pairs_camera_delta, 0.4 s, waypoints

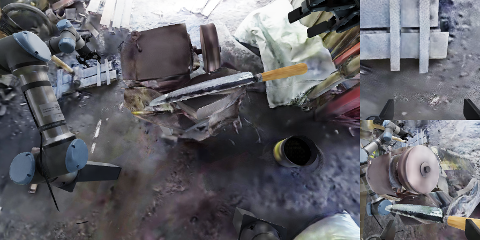R 252 -198 419, -60 14 79, 80 9 59, 88. L -585 -376 1355, 19 49 85, 97 -23 -8, 87. Camera 1335, -15 -26 -95

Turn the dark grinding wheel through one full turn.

R: rotation rx=+0.0 ry=+0.0 rz=-0.1 | L: position x=+0 y=+0 z=+2 grip=+1
